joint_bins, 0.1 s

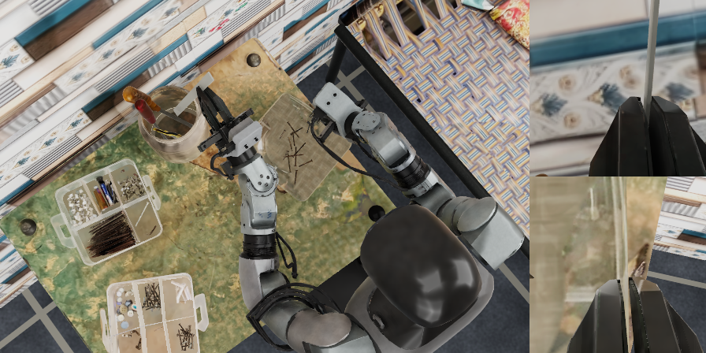R joints -37 -3 -2 -10 -16 76 27, 345 -118 34, 63 19 -75, 26 -97 -2, 2. L joints -53 21 -27 9 -12 0 31, 444 70 277, 92 -5 39, 2 -98 -19, 2. Camera 129 188 1258, 14 -11 -98, -59 -81 1

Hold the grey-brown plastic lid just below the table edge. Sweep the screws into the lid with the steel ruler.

127 129 128 134 129 123 127 0 130 127 127 137 131 117 128 0
